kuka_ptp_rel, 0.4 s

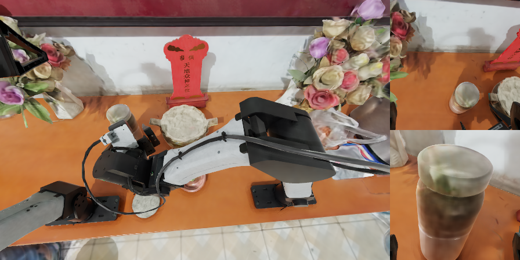R joints 85 119 72 15 58 18, 189 171 134, 89 37 -29, 42 -89 17, 97. L joints -17 52 97 -83 -7 -14, 177 276 405, 78 -12 -62, -5 -99 12, 98. Camera -80 -1 566, 54 -6 -84, -7 -100 3

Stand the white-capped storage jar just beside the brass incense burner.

R: PTP_REL {A1 0.96, A2 -2.32, A3 1.97, A4 -6.73, A5 1.22, A6 0.34}
R: GRIP(98.2)
